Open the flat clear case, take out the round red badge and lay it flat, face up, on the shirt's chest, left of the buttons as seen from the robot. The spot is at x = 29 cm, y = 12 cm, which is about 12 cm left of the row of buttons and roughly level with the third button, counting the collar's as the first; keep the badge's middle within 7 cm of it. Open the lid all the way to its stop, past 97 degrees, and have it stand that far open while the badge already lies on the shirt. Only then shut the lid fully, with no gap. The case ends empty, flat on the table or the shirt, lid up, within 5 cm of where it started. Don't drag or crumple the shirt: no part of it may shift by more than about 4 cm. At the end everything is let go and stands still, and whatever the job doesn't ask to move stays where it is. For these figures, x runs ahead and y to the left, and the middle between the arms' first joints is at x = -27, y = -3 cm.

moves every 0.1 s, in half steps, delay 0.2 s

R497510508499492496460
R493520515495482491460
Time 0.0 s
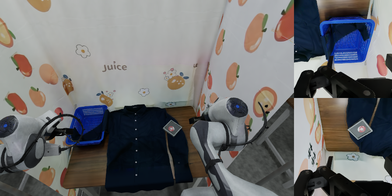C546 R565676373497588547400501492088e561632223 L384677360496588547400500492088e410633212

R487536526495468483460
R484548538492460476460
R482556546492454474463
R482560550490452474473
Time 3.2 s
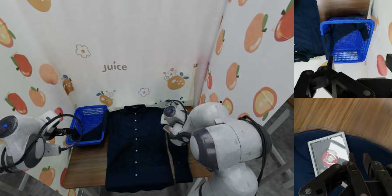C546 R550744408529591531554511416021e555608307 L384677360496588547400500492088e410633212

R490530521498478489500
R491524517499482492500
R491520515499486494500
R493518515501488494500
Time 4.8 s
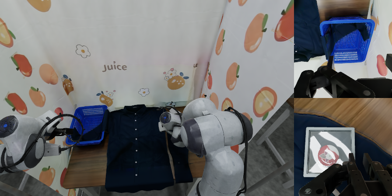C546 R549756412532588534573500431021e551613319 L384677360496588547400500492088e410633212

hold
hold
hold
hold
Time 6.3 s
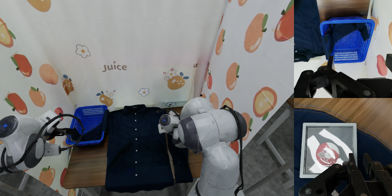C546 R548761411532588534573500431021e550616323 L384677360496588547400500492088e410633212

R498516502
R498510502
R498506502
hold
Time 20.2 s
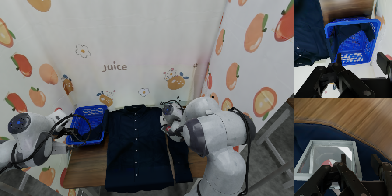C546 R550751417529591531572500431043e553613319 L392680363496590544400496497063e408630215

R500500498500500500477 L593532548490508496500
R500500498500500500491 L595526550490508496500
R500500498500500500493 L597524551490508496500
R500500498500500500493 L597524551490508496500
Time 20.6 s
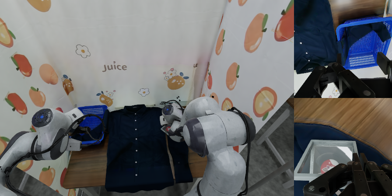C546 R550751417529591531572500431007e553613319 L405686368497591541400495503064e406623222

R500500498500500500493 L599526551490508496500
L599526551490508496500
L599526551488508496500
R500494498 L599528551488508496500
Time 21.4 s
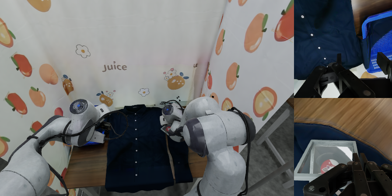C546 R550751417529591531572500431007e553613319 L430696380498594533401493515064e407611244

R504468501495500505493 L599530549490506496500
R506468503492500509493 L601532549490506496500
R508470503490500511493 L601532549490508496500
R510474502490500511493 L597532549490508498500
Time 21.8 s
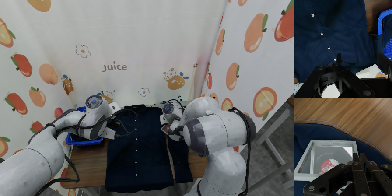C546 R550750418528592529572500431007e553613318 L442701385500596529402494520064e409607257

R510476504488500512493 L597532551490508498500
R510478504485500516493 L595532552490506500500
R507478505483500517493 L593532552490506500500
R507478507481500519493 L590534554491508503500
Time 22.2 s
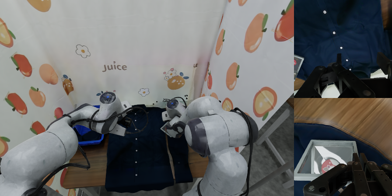C546 R551749419521595524572502431007e555613318 L456706390502597524403496526064e412605270

R506480511478500521493 L588536553491508505500
R504482513476500522493 L587534551491508505500
R501488516476500524493 L587536549489508504500
R499494520475500526493 L587536549489508504500
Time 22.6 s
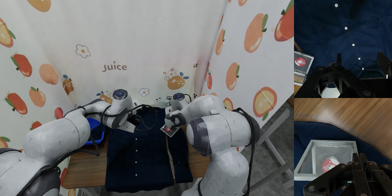C546 R552746420512598515572502430007e556613318 L469711396504598520405497531064e415606284

R496500522475498526493 L585534549489506506500
R494506523473498526493 L585536549491506507500
R492508525473500528493 L587538551491508507500
R491508527475500528493 L587538549491508505500
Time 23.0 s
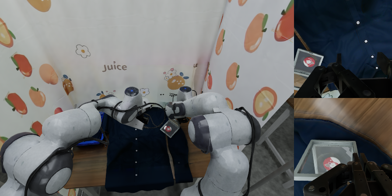C546 R553745421501600503571502430007e558614321 L481717402504599515407498536064e418610298

R491508529475500530493 L587540549491508505500
R493510527475500530493 L587540551491506507500
R493510527477500531493 L585540551491506507500
R493510527479500529493 L587540551491506507500
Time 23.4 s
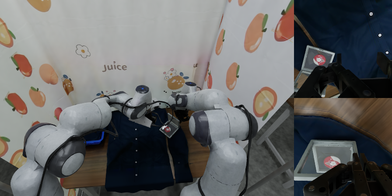C546 R553746423489599490571501429007e561618328 L493723407504599511409499542064e423616311

R493512527479498529493 L587542551491508507500
R492510525481498527493 L583544550493508507500
R492508523484500526493 L583548550493508507500
R492508521486500522493 L581550550493508507500
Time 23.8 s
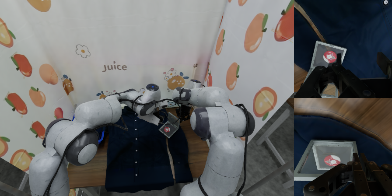C546 R554747424479596480571501429007e564623335 L504728411503600506411500546064e428624321

R491506519488500520493 L575548549493508507500
R489500516491500517493 L556536544497506506500
R487496514494500513493 L546534540499506506500
R488494512496500512493 L535530534501504504500
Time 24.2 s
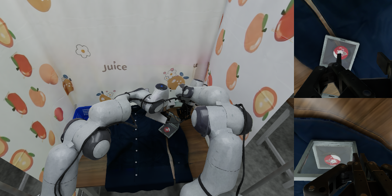C546 R555750426471592472571501429007e568629341 L517736415502600501413502549064e436636331

R488494508498500510493e523512508 L528526529501504506500
R489494506498500510493e523510506 L524522524501504506500
R491494505498500510493 L519518521501504506500
R499496504497500506493 L517516519501504504500
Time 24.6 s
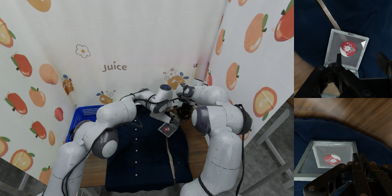C546 R554750427469591471571502429007e569631343 L523741418502600499413502550064e441645335

L513514518501504504500
R498502502 L511514518503504505500
R498502502 L509512518503504507500
L510512516503504507500
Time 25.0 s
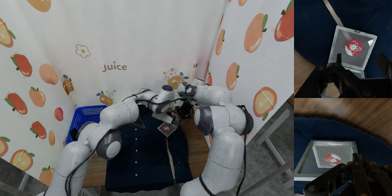C546 R554750428466589470570503429007e571632343 L526744420503600499413503550064e444649336

L506508515503504507500
L502504514503504507500
R504500499 L498500512503504505500
R504500499 L496498512503504505500
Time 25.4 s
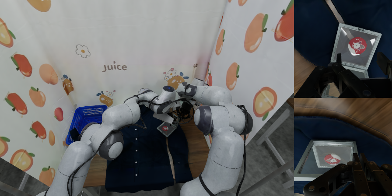C546 R554750428465589470570504429007e571633344 L528746420502600499414503550064e445652337

L496498512501504504500
L496498512501504504500
L496498510501504504500
L499500506
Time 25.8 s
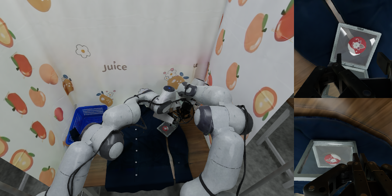C546 R554750428465589470570504429007e571633344 L528746421502600499414502550064e446653337

hold
hold
hold
hold
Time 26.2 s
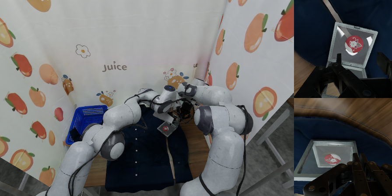C546 R554750428466589470571503429007e571633344 L527745422500600500414500552064e446654337

hold
hold
R498500498500500500540 L500518500
R498500498500500500540 L502538502
R498500498500500500540 L504566503
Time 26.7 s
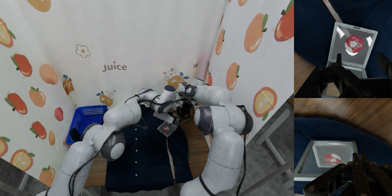C546 R554750428466589470571503429007e571633344 L527746422500600500415500552064e447654337

R498500498500500500540 L505580505
R498500498500500500540 L511576508
R498500498500500500540 L511566508
R498500498500500500534 L511552508
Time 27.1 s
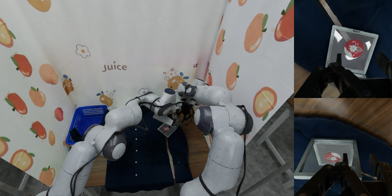C546 R554750428466589470571503429048e571633344 L527754421499600498415500552064e447657338

R498500498500500500522 L511540508
R500500498500500500510e512502498 L509532508
Re514502498 L509526508
L509522508
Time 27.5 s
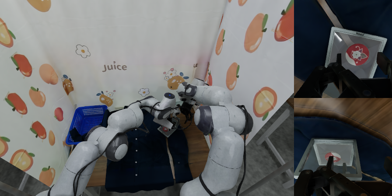C546 R554750428466589470571503430088e572633344 L527762421499600498415500552064e448662339

L509520508
R502506498496506497500 L509520508
R498508498497506495500 L509520508
R496508497497504493500 L509520508
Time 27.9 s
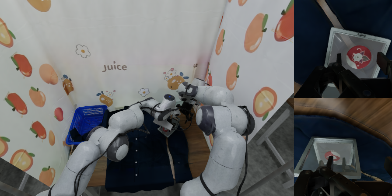C546 R554749428466589470571504430088e573633343 L527766421499600498415500552064e449664339

R496506499 L507514507
R498504502 L507510507
R497502504 L507504507
R499502504 L507502507
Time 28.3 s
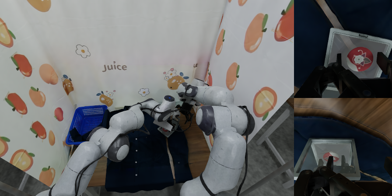C546 R554750427467589469570501429088e573633343 L527768421499600498415500552064e449665340

R499502504 L507502507
R499502504 L507502505
R499502504 L505502505
R499502504 L504502503
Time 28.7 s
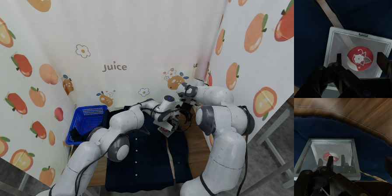C546 R554750427467589469570501429088e573633343 L527768422499600499415500552064e449665340

R501502504
hold
hold
hold
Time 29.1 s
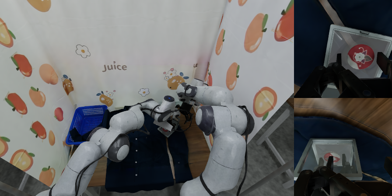C546 R554750427468589469570501429088e573633343 L528768423500600500415500552064e449665340

hold
hold
hold
hold
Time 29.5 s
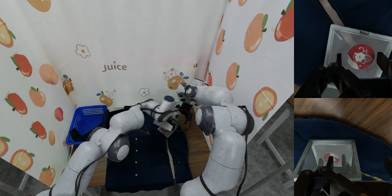C546 R554750427468590469570500428088e573633343 L528768423500600500415500552064e449665340

L500500498500498500460
L500500498500498500460
L500500498500498500460
L496502497500498502460
L496502497500498502460
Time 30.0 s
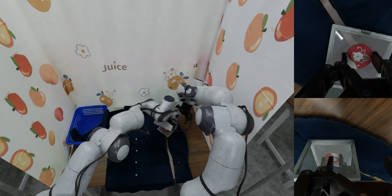C546 R554750427468590469570500428088e572633343 L528768423500600500415500552047e449665340

L496502497500498502460
L496502497
L496502497
L496502497
L496502497
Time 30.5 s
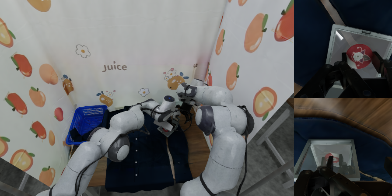C546 R554750427468590469570500428088e572633343 L528768423500600500414500552047e449665340

L496502497
L496502497
L496502497
L496502497
L496490497
L496478497
L480462497
L463446494
L435442491
L409442485
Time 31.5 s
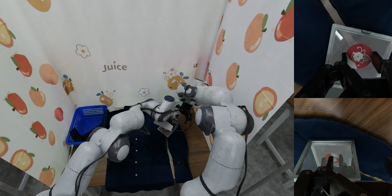C546 R554750428468590469570501428088e573633343 L528767423500600500414500551047e449664340

L394446480
L417460478
L417466474499504496490
L418472470497506495490
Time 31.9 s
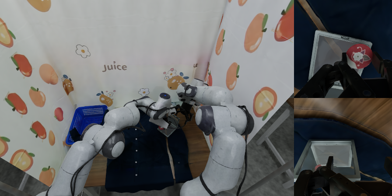C546 R554750428468590469570501428088e573633343 L517762424498600501413498549047e444656339

L412474469497508493490
L432474472497508493490
L428472472497508493490
L426472471497508493490
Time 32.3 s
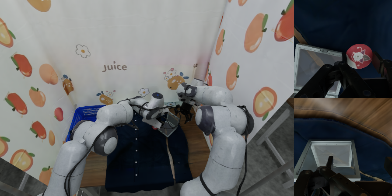C546 R554750428468590469570501428088e573633343 L505761423497600501413497548047e437647338

L418474470497508491490
L438474471497506491490
L432476472497506491490
L430476470497506491490
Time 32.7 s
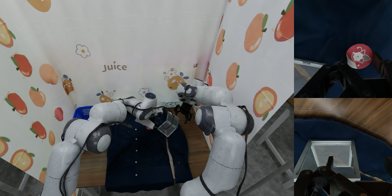C546 R554750428468590469570501428088e573633343 L493760423496600501413496549047e432641337

L420476470497506491490
L440476472498506489490
L436478473498504489490
L432478472498504489490
